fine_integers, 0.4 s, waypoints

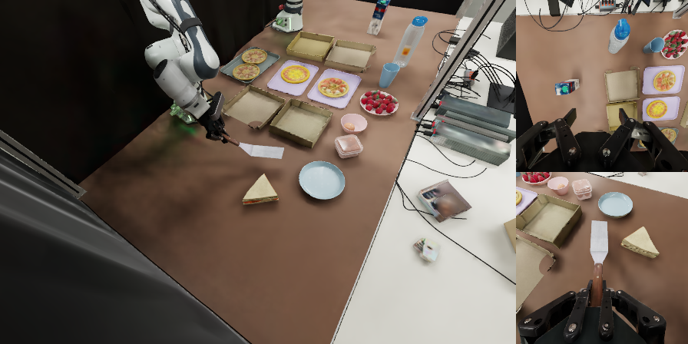R 323 -676 142, 40 17 -90, 41 -91 1, 23. L 549 510 447, -7 0 -100, -1 -100 1, 88. Camera 847 -1127 867, -35 43 -83, 83 55 -7
32286,-67589,14175,-29140,-6288,-6661,2267,54881,51010,44701,31347,-218,-1124,8760

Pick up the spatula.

32251,-67182,14827,-29040,-6208,-6743,42,54905,50772,44420,31350,-356,-1115,8760
